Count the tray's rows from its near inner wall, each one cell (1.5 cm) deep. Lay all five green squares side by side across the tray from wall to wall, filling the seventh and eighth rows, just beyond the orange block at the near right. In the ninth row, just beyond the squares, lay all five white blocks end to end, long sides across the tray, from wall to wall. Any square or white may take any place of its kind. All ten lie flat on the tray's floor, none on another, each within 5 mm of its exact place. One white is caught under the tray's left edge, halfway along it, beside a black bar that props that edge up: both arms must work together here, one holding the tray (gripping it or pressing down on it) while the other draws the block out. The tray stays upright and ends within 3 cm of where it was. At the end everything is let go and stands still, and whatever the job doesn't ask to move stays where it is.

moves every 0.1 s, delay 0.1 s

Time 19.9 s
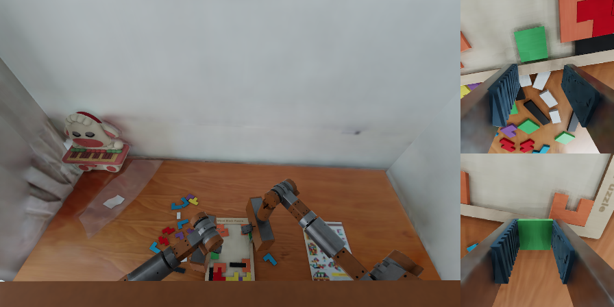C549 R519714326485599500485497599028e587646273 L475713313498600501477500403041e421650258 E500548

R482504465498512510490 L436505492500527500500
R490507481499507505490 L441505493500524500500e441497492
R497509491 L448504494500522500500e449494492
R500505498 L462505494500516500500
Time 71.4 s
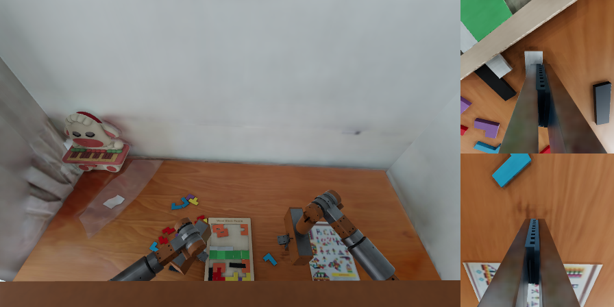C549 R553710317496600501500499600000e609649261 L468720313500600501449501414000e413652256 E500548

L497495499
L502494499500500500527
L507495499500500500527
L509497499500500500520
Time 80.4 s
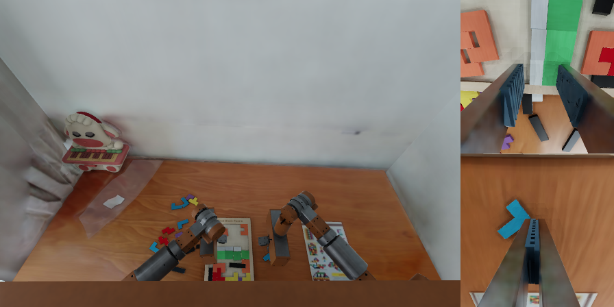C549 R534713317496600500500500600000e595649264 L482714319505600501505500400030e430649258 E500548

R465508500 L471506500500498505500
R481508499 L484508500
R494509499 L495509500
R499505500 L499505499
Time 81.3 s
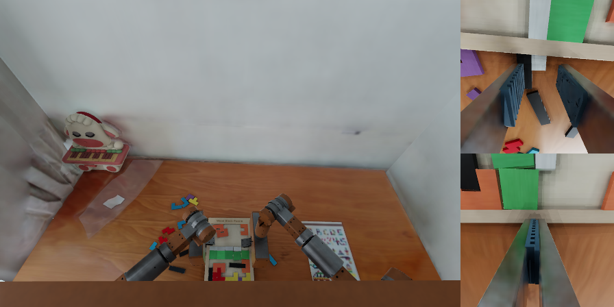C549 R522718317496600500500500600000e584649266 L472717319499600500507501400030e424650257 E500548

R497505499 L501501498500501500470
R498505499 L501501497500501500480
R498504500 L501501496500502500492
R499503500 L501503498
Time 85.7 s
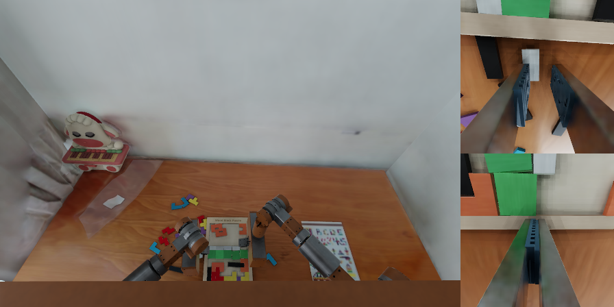C549 R520719318495600501499499600000e583649267 L468719312499600500506500400023e420652251 E500548

L507499503
L502499501
hold
hold
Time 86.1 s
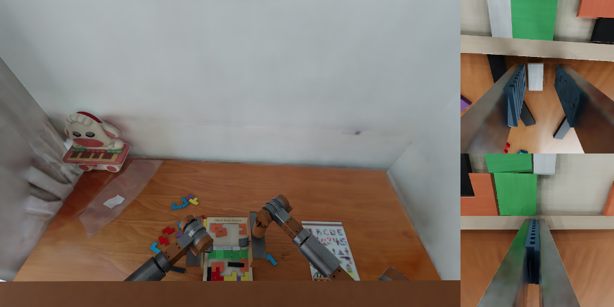C549 R520719318495600501499499600000e583649266 L471719313499600500506500400027e423652252 E500548

hold
R501494499 L501500502
R501488499 L501499504
R517485500 L501502503
R533483502 L500505501
R549486503500500499540 L500506500
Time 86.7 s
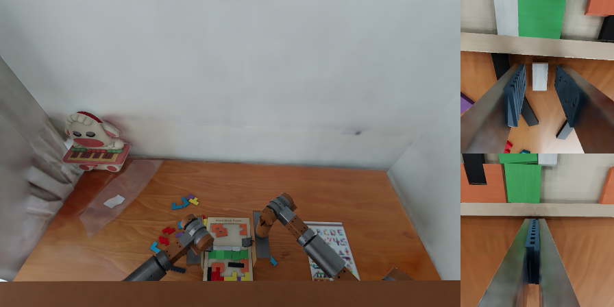C549 R525715318496600501499499600000e587649266 L471719314499600500506500400027e423651253 E500548

R554488502500500499540 L500505500
R549491502501500499540 L500503500
R539493502501500499530
R525495500500500500518
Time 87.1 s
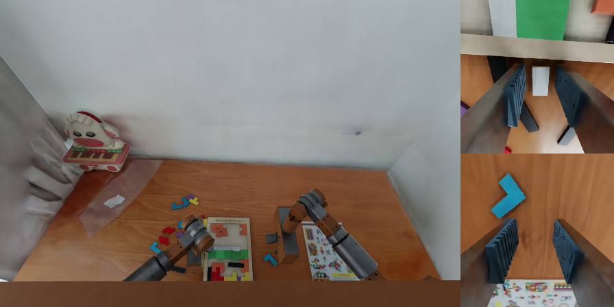C549 R545710319497600501499499600039e602649264 L471721314499600500506500400027e423651253 E500548

R515497500500500500505
R507499500
R502500501
hold
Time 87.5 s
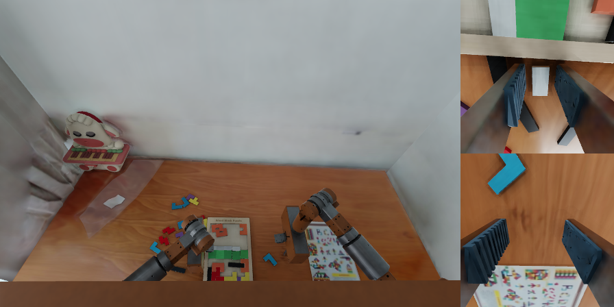C549 R551709319498600501499499600050e607649263 L471721314499600500506500400027e423651253 E500548

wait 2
L500501500
L500501500500500500481
L500500500500500500481
L500500500500500500489
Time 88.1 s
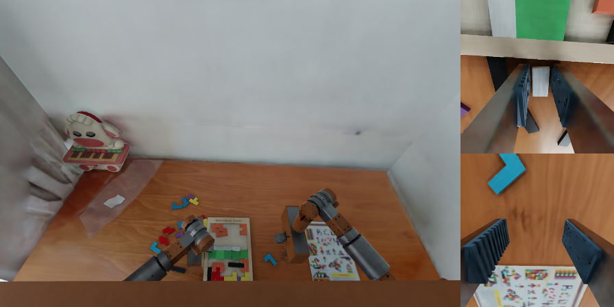C549 R551709319498600501499499600050e607649263 L471721314499600500506500400016e423651253 E500548

L500500500500500500495
L500500500500500500495
L500500500500500500495
L500493500
L500485500
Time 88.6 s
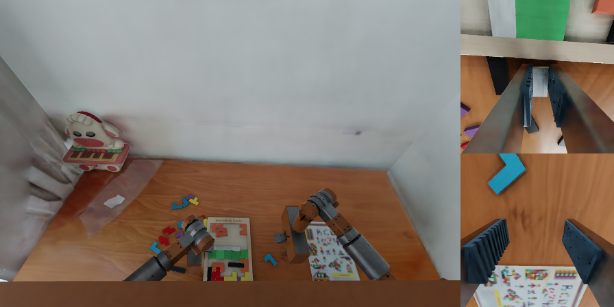C549 R551709319498600501499499600050e607649263 L471721314499600500506500400013e423651253 E500548

L517483503500501497490
L533484506500501495490
L552490509500502492490
L564497510501503491490
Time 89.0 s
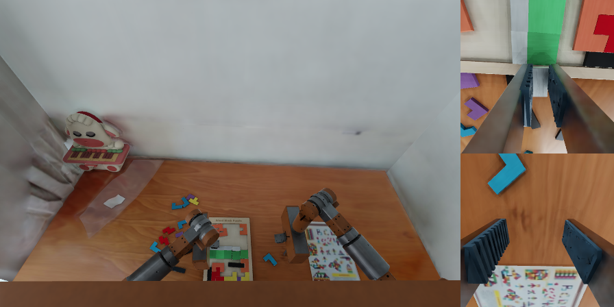C549 R551709319498600501499499600050e607649263 L477715315502600500505500400013e427650255 E500548

L565498510501502491490
L563498509500502491490
L550500508500502493490
L538501506500502494490
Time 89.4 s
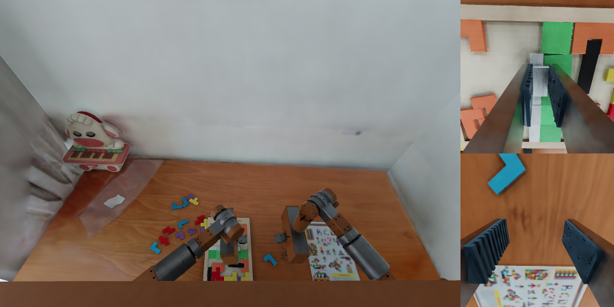C549 R551709319498600501499499600050e607649263 L507715320517599500501500400013e440645261 E500548

L521504503500501497490e504495512
L507507502e497498511
L501505502
hold
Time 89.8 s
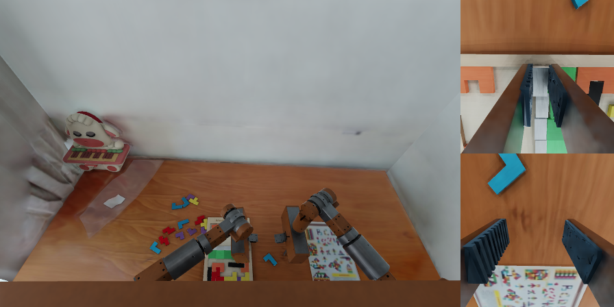C549 R551709319498600501499499600050e607649263 L515717321521598500500500400013e443643265 E500548

hold
hold
L501502500
L501506500
L499504500
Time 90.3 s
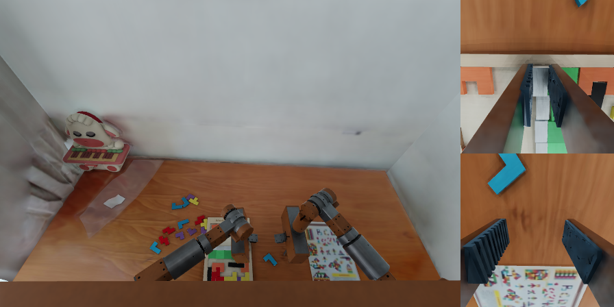C549 R551709319498600501499499600050e607649263 L515717321521598500500500400013e443643266 E500548

L497501499
L496500499
L496500499e491502504
L498500499e493501504
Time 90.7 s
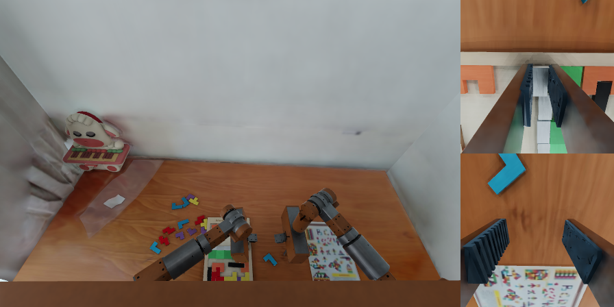C549 R551709319498600501499499600050e607649263 L514718322521598501500501400013e443643266 E500548

hold
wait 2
L500499501
L500498502
hold
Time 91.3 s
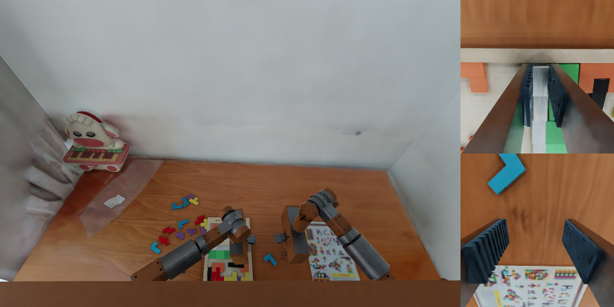C549 R551709319498600501499499600050e607649263 L513718320521598500500500400013e441644266 E500548

hold
hold
hold
L500500500500500500514
L500500500500500500507
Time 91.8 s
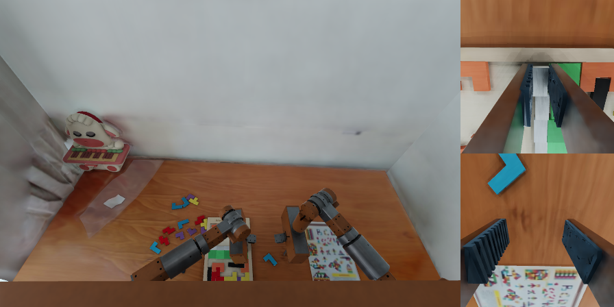C549 R551709319498600501499499600050e607649263 L513718321521598500500500400015e441644267 E500548

hold
hold
hold
hold
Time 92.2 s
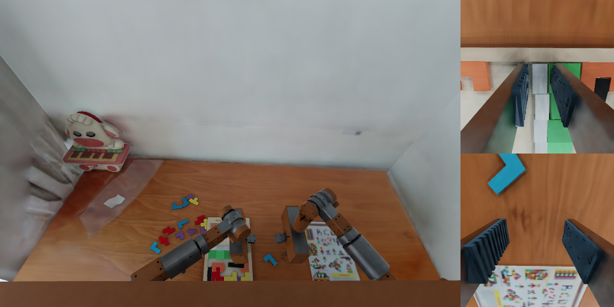C549 R551709319498600501499499600050e607649263 L513718321521598500500500400020e441644267 E500548

hold
L500493500
L500486500
L499474499
L498464499
L493474496500500510540
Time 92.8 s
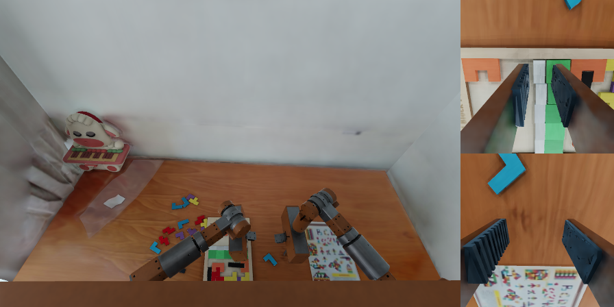C549 R551709319498600501499499600050e607649263 L512710321520598500500500400020e442643267 E500548

L487488494500500520540
L491494495500500516540
L495497497500500510528
L498499499500500505516
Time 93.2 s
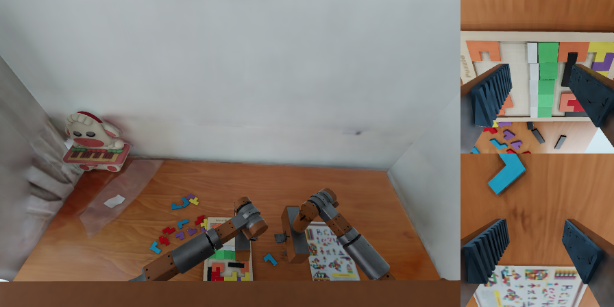C549 R551709319498600501499499600050e607649263 L509704318502600499500499400055e448640270 E500548

hold
hold
hold
hold
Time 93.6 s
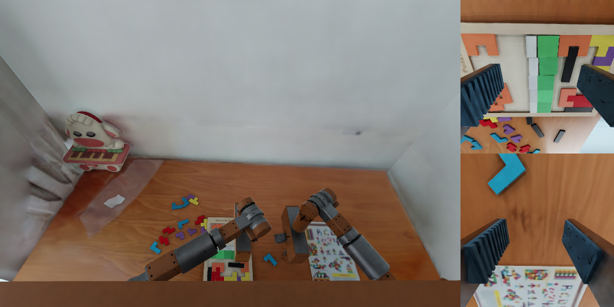C549 R551709319498600501499499600050e607649263 L508704318496600499500499400070e449639270 E500548

hold
hold
hold
hold
